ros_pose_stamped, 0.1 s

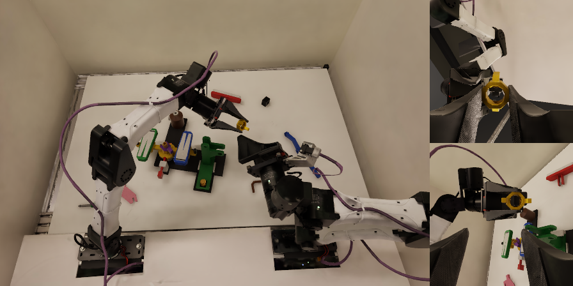R 186 -122 331, 99 11 1, 7 -54 -84, 66. L 273 -108 286, -38 -84 -38, 77 -51 38, 31. Camera -169 -24 945, 51 -1 -86, -4 -100 -1
right_pose: {position: {x: 0.1856, y: -0.1217, z: 0.3309}, orientation: {x: -0.635, y: 0.300, z: -0.607, w: 0.372}}
right_gripper: {position: 0.0660}
left_pose: {position: {x: 0.2726, y: -0.1084, z: 0.2864}, orientation: {x: 0.776, y: 0.297, z: -0.393, w: 0.393}}
left_gripper: {position: 0.0308}

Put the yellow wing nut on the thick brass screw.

right_pose: {position: {x: 0.1853, y: -0.1218, z: 0.3326}, orientation: {x: -0.634, y: 0.301, z: -0.606, w: 0.375}}
right_gripper: {position: 0.0664}
left_pose: {position: {x: 0.2598, y: -0.1035, z: 0.3170}, orientation: {x: 0.768, y: 0.279, z: -0.409, w: 0.406}}
left_gripper: {position: 0.0170}
